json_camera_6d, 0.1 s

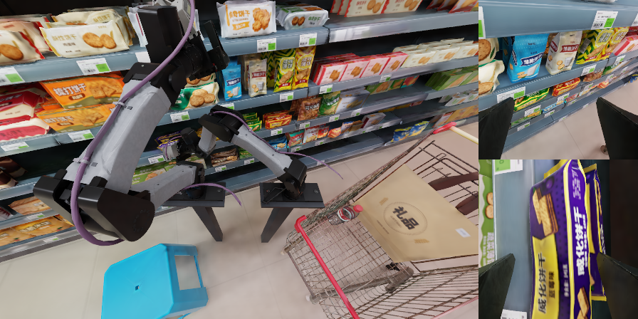R -347 -74 876, -88 -1 48, -16 -93 -32, 87. L -77 -300 480, 31 -70 64, 88 -3 -46, 86. Camera 441, -1 -61 -79
{"right": {"position": [-0.347, -0.074, 0.876], "rotation": [-0.450, 0.358, -0.818, -0.163, -0.934, -0.319], "gripper": 0.087}, "left": {"position": [-0.077, -0.300, 0.480], "rotation": [-0.348, -0.713, -0.609, 0.885, -0.035, -0.465], "gripper": 0.086}}

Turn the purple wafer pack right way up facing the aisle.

{"right": {"position": [-0.345, -0.078, 0.882], "rotation": [-0.432, 0.380, -0.818, -0.184, -0.925, -0.332], "gripper": 0.087}, "left": {"position": [-0.077, -0.300, 0.480], "rotation": [-0.348, -0.713, -0.609, 0.885, -0.035, -0.464], "gripper": 0.087}}
